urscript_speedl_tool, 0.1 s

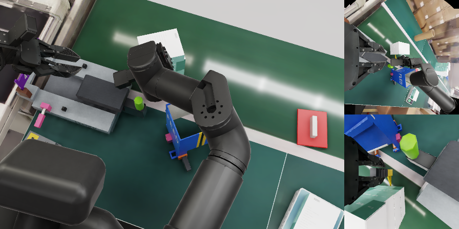R -3 1125 495, 25 97 4, -21 1 98, 29. L -254 889 459, 72 68 17, 22 0 -97, 29. Camera 1200, 0 94 34, 100 0 0

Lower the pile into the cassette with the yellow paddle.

speedl(in_tool([-0.041, 0.017, -0.161, -0.02, 0.01, -0.02]), a=5) # right
rq_move(255) # right
speedl(in_tool([0.000, 0.000, 0.000, 0.00, 0.00, 0.00]), a=5) # left
rq_move(186) # left
